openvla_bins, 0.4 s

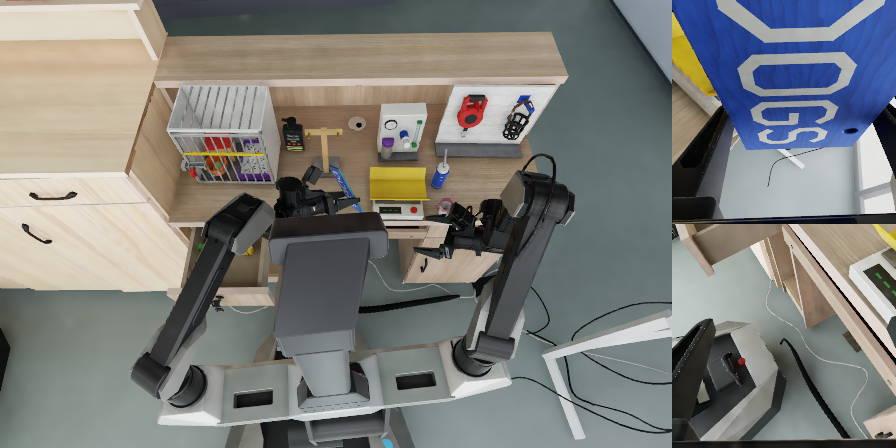R 225 24 949, -86 -10 50, 41 -72 56, 102. L 39 -74 1003, 93 -26 25, 31 27 -91, 80. Camera 997, -2 -46 -89

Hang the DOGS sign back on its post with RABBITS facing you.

90 128 112 135 101 102 247 133 145 126 147 123 166 94
